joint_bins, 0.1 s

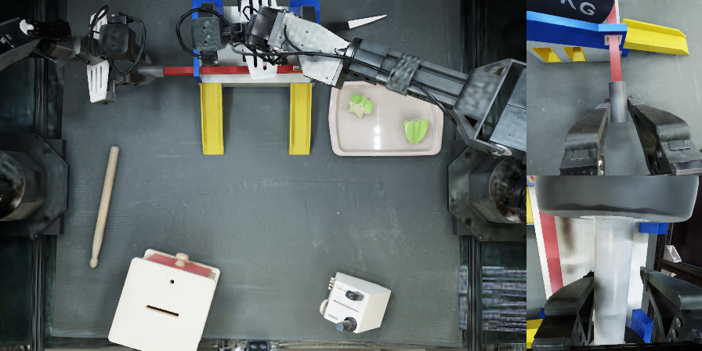R joints -27 29 -9 -16 47 -24, 287 17 87, 36 26 -90, 92 6 39, 44. L joints 60 -2 50 -64 39 108, 214 205 61, -2 -66 -75, -100 -2 5, 19. Camera -1 1 854, 3 -1 -100, 1 -100 1

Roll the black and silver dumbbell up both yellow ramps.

128 128 127 128 128 128 174 128 128 128 128 128 128 60
